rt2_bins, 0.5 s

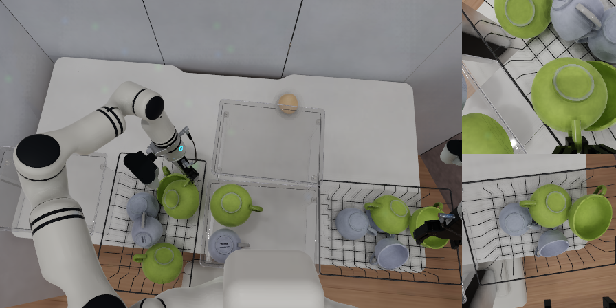R 179 -357 307, -28 -8 -96, -5 -99 9, 62. L 305 183 120, -21 -23 -95, 59 74 -31, 11. Camera 104 59 1032, 29 3 -96, 9 -100 0

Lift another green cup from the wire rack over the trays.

0 132 124 120 129 131 143 143 128 129 154 128 127 128 255
